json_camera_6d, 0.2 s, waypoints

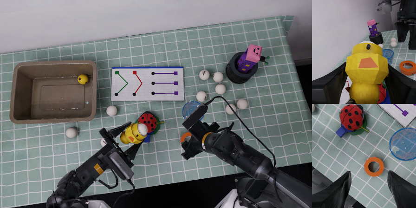R 115 110 853, -26 5 96, 72 -66 23, 56. L -66 90 801, 74 -60 31, 58 80 18, 58. Camera 1002, 0 -23 -97
{"right": {"position": [0.115, 0.110, 0.853], "rotation": [-0.647, -0.751, -0.134, 0.717, -0.659, 0.228], "gripper": 0.056}, "left": {"position": [-0.066, 0.090, 0.801], "rotation": [0.353, -0.044, -0.934, 0.579, 0.795, 0.181], "gripper": 0.058}}

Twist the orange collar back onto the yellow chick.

{"right": {"position": [0.127, 0.122, 0.880], "rotation": [-0.707, -0.697, -0.120, 0.672, -0.715, 0.190], "gripper": 0.056}, "left": {"position": [-0.066, 0.090, 0.801], "rotation": [0.356, -0.041, -0.934, 0.578, 0.795, 0.185], "gripper": 0.048}}
